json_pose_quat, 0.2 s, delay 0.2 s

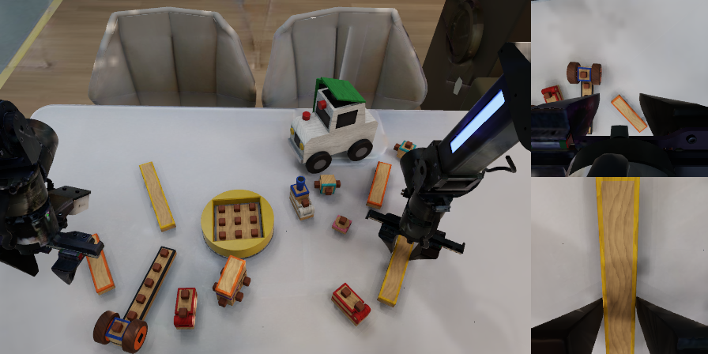R 356 -280 17, -1 0 -100, 56 83 0, 31. L 297 304 178, -15 12 -98, 31 95 6, 51. Camera 5 27 702, 64 -7 -76, -11 -99 0
{"right": {"position": [0.356, -0.280, 0.017], "rotation": [0.003, -0.291, -0.957, 0.000], "gripper": 0.031}, "left": {"position": [0.297, 0.304, 0.178], "rotation": [0.085, -0.156, -0.983, -0.045], "gripper": 0.051}}

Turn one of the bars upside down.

{"right": {"position": [0.358, -0.259, 0.055], "rotation": [0.023, -0.310, -0.949, -0.056], "gripper": 0.000}, "left": {"position": [0.304, 0.268, 0.189], "rotation": [0.115, -0.087, -0.989, 0.031], "gripper": 0.052}}
